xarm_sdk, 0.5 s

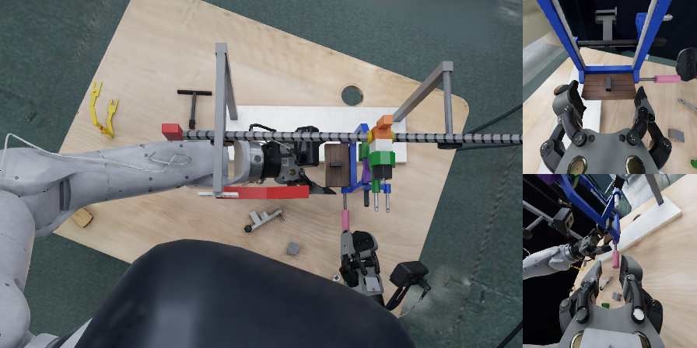R 289 -134 136, 84 52 -14, 28 -64 -72, 32. L 403 -54 113, 37 -88 -29, -93 -38 -2, 92. Camera 193 9 1092, 15 6 -99, 37 -93 0
right.set_servo_cartesian([289.4, -133.9, 135.6, -100.8, -43.2, -50.8])
right.set_gripper_position(223)
left.set_servo_cartesian([402.8, -54.3, 113.4, -176.6, -72.9, -71.0])
left.set_gripper_position(649)

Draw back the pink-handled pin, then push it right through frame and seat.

right.set_servo_cartesian([273.9, -137.9, 122.5, -103.9, -43.1, -48.1])
right.set_gripper_position(0)
left.set_gripper_position(363)
